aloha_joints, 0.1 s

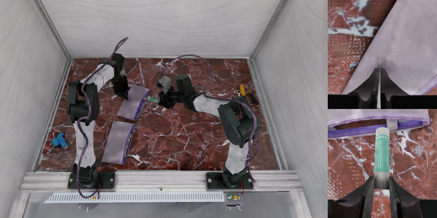R joints 30 107 62 8 -29 -16, 374 3 79, 36 77 -52, 89 -45 -5, 18. L joints -12 128 103 -53 6 -23, 431 190 35, 17 -15 -97, 18 -97 18, 0. Camera -174 -3 941, 50 -1 -86, 0 -100 1
[-0.208, 2.231, 1.790, -0.929, 0.111, -0.397, 0.00, 0.528, 1.869, 1.087, 0.144, -0.503, -0.285, 0.20]

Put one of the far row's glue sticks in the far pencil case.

[-0.204, 2.244, 1.787, -0.923, 0.114, -0.401, 0.00, 0.548, 1.887, 1.059, 0.232, -0.520, -0.326, 0.04]
